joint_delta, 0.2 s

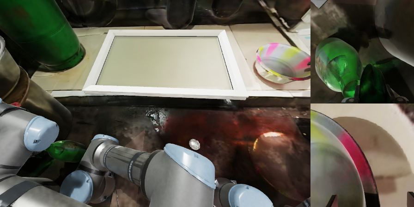R joints -126 -138 -49 -70 108 -2, 665 -856 193, 37 12 -92, -48 -83 -30, 88. L joints -13 -39 -137 -79 104 -147, 119 506 245, -17 30 -94, -68 65 33, 34. Camera 74 0 754, 49 7 -87, 7 -100 -4

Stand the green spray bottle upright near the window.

R495513510474501495500 L460490533468510460466
